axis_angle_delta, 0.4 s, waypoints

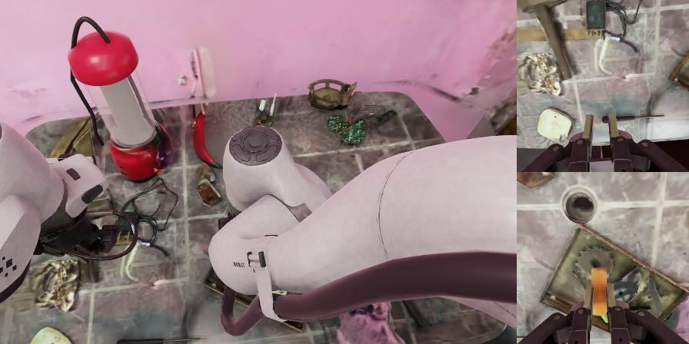R 402 -65 89, 2 2 -100, 3 -100 -2, 19. L 360 215 196, 1 0 -100, -3 -100 0, 22. Camera 110 -43 850, 50 -5 -86, -11 -99 0

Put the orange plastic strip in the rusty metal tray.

right position: -3.1 6.0 -1.5; rotation: 0.34 -0.50 0.80 2.4; gripper: 0.0
left position: 0.0 0.0 0.0; rotation: 0.38 0.74 -0.56 0.1; gripper: 2.1
